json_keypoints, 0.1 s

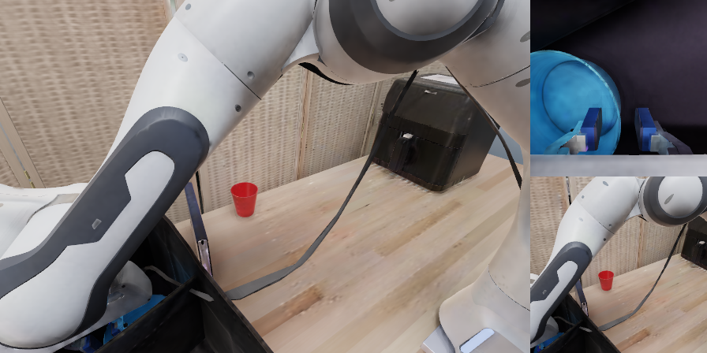R 341 553 41, -8 -21 -97, 12 97 -22, 31. Camera 6 465 500, 72 -47 -52, -54 -84 1
{"arm": {"points": [350.1, 578.9, 157.3, 337.5, 528.4, 46.2, 343.9, 578.0, 34.8]}}

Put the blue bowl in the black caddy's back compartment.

{"arm": {"points": [347.6, 582.4, 155.3, 339.7, 528.5, 44.8, 347.3, 582.8, 32.0]}}
